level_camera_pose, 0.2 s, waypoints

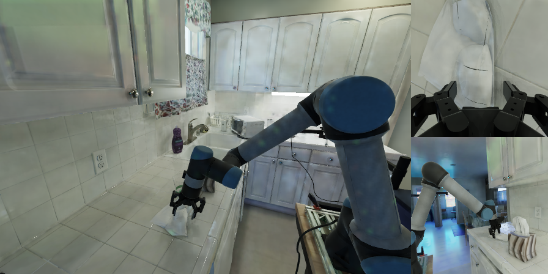R -79 513 557, -26 97 -1, 97 26 3, 68. Camera 551, 1 30 95, 100 -2 0
R480628389474597499597526503068

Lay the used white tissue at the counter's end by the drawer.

R481630389474597499597526503028
